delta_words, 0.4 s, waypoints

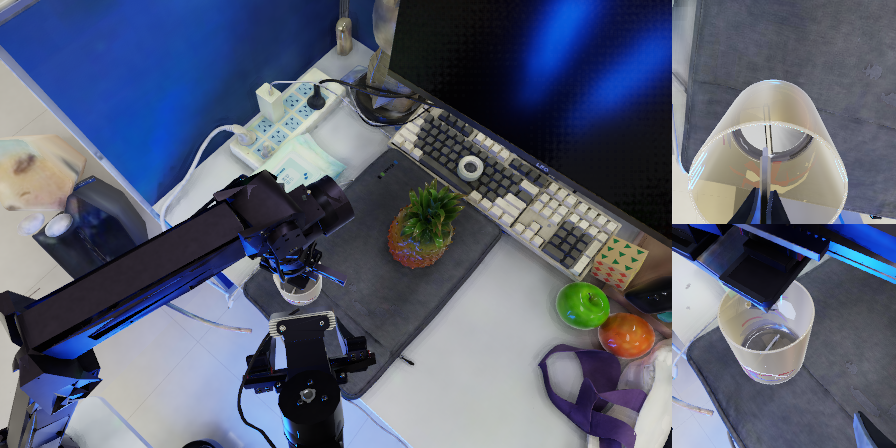R -39 625 95, -13 57 81, 99 0 16, 87. L -58 647 191, 3 100 6, 90 0 -45, 4. Camera 773, 1 92 38, 100 -1 0

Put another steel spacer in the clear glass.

R right 0 tipaway 0 open 1 L left 4 down 26 near 2 tipnear 4 tipleft 2 close 4
